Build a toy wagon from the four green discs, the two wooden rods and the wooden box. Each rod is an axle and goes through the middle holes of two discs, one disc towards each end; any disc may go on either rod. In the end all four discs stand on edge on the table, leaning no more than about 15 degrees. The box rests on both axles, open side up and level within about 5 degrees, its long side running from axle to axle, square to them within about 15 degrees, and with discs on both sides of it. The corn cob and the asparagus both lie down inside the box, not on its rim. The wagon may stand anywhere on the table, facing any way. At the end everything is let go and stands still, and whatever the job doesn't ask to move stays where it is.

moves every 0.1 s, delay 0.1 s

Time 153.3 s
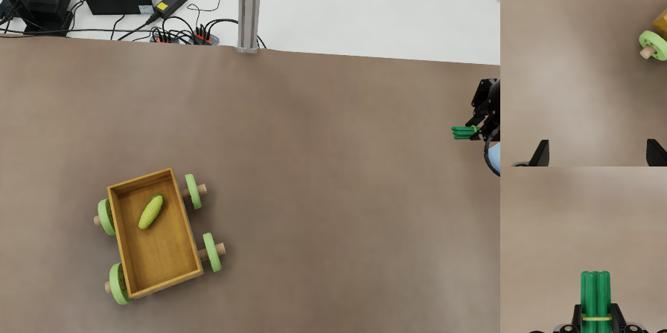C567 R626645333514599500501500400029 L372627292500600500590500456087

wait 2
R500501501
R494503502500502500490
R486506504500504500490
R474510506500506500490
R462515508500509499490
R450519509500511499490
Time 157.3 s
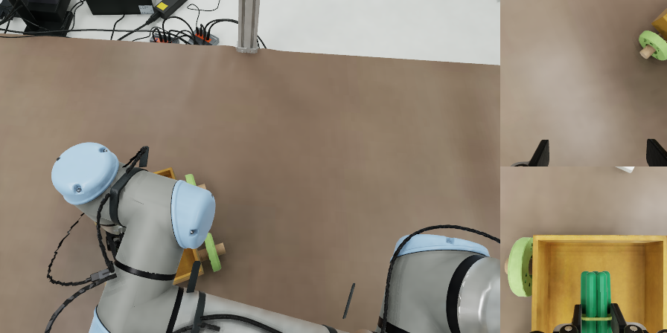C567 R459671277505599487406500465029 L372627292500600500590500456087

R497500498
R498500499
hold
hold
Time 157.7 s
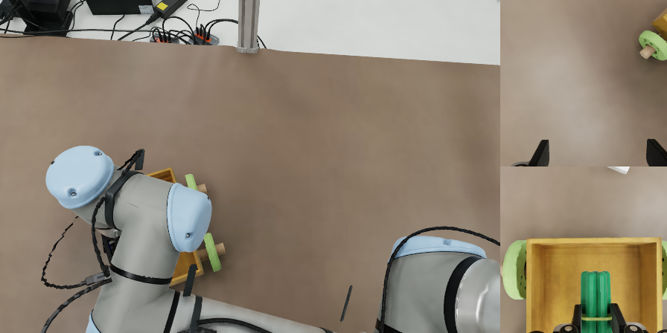C567 R458671276505599487406500466029 L372627292500600500590500456087

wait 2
R500506500
R500511500
R500517500
R501521500
R502524500
R503526500
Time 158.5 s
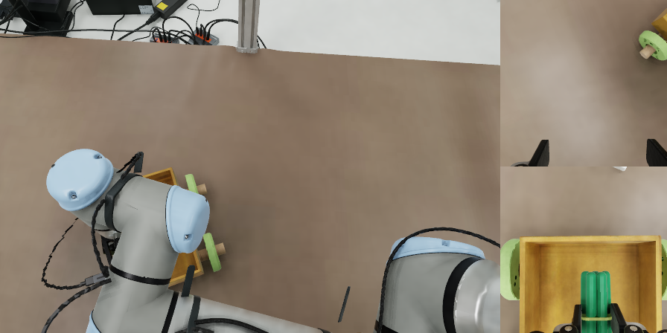C567 R457673276504599487406500466029 L372627292500600500590500456087

R503526500
R503527500
R503527500
R503527500
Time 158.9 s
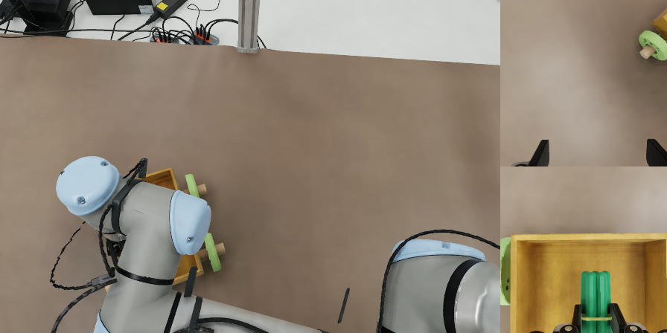C567 R457679276504599487406500466029 L372627292500600500590500456087

R503527500
R503526500
R503524500
R503522500
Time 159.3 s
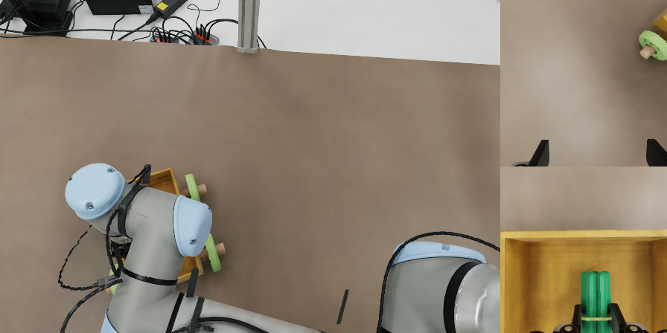C567 R457685276504599487406500466029 L372627292500600500590500456087

R503518500
R503515500
R503511500
R503509500
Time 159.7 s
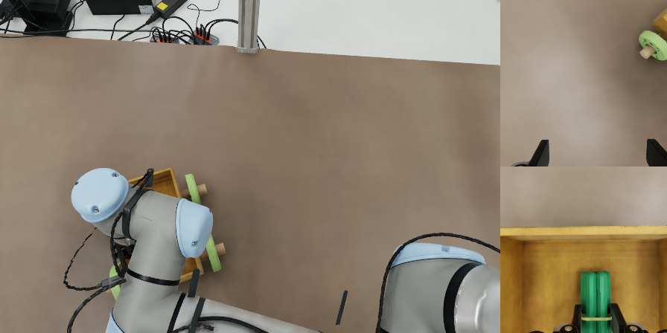C567 R457689276504599487406500466029 L372627292500600500590500456087

R503506500500500499518
R503504500500500499518
R503503500500500499518
R503503500499500500518
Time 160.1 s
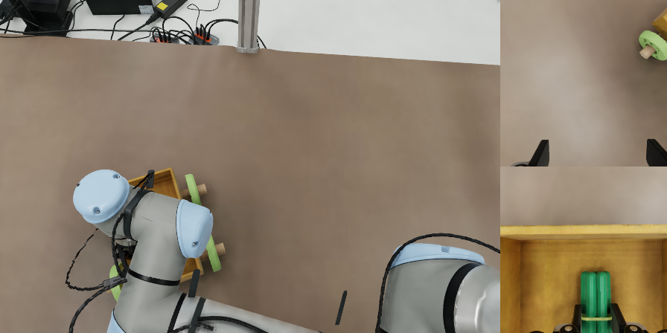C567 R457690276505599487406500466031 L372627292500600500590500456087

R503502500499500500514
R502502499
R502495500
R501489501
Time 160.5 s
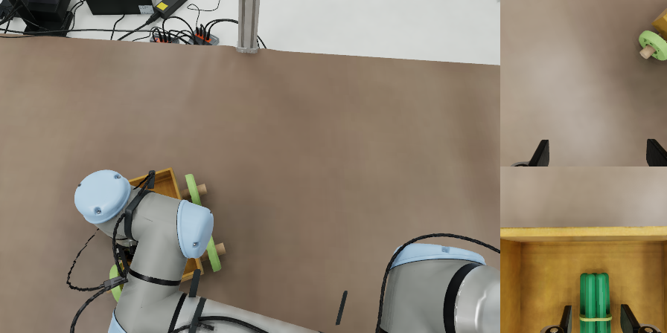C567 R457690276505599487406500466047 L372627292500600500590500456087

R502471501
R502454500
R520443496501500500540
R537438492501500500540
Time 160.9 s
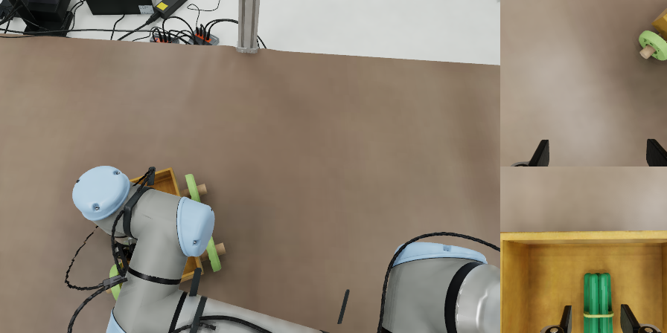C567 R458686276505599486406500466047 L372627292500600500590500456087

R554438488501500501540
R568441485501500501540
R555455488500500501527
R559456487500500501514
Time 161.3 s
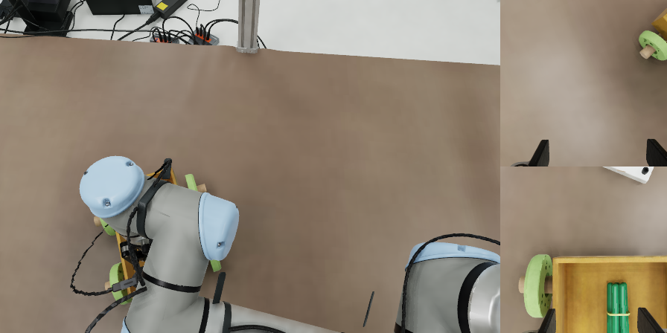C567 R469672273505599487406501466080 L372627292500600500590500456087

R562456486
R568452485
R574449483
R558459487
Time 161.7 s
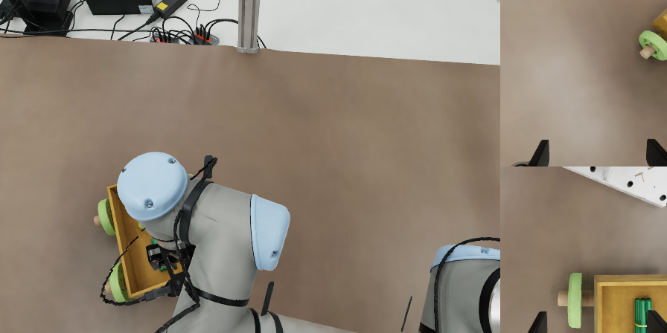C567 R484662270505599487406500466087 L372627292500600500590500456087

R560459486
R562457486
R564456485
R565456485
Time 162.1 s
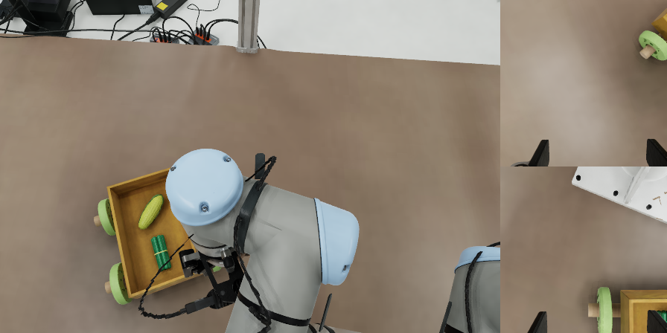C567 R499652266505599486406500466087 L372627292500600500590500456087

R554463487
R543470490
R528479493
R517487496
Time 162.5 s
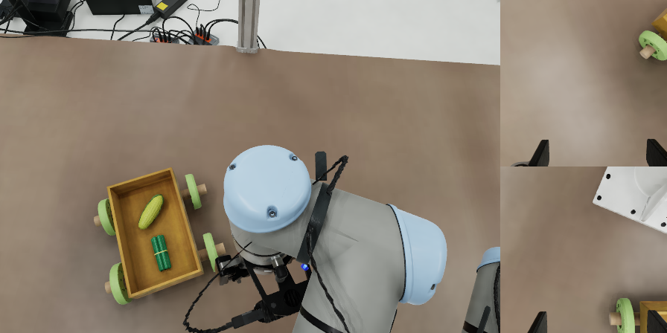C567 R513643263505599486406500466087 L372627292500600500590500456087

R509492498
R504495499
R502496500
R500497500
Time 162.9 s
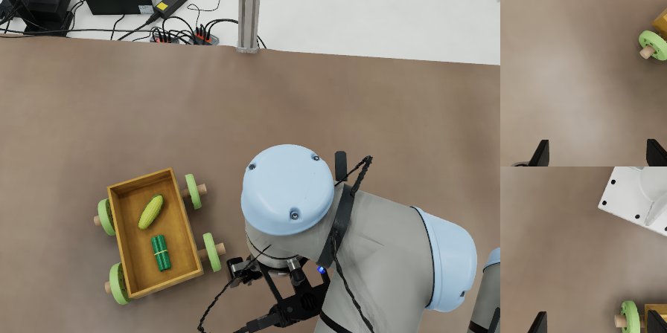C567 R516641262505599486406500466087 L372627292500600500590500456087

R500497500
hold
hold
hold
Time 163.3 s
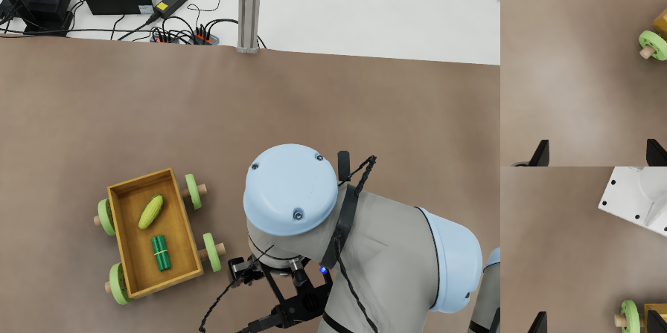C567 R516641262505599487406500466087 L372627292500600500590500456087

hold
hold
hold
hold
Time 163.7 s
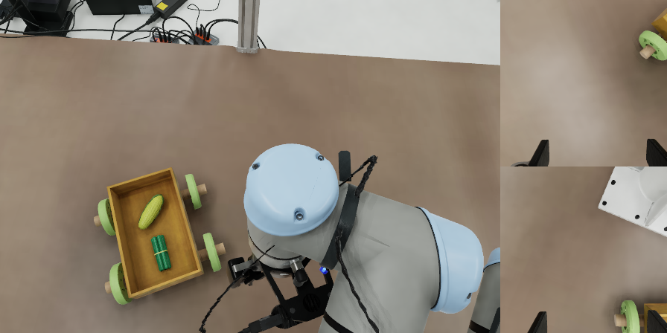C567 R516640262504599487406500466087 L372627292500600500590500456087

hold
hold
hold
hold
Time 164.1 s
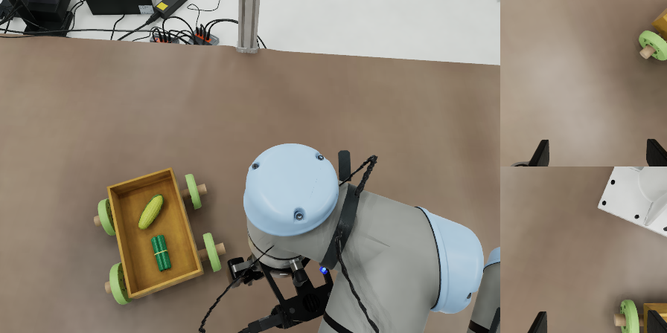C567 R516640262504599487406500466087 L372627292500600500590500456087

hold
hold
hold
hold
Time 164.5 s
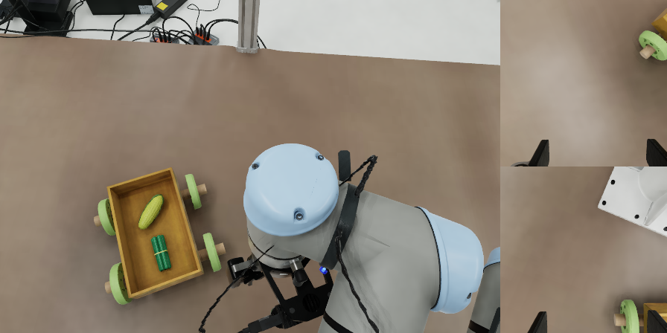C567 R516640262504599487406500466087 L372627292500600500590500456087

done
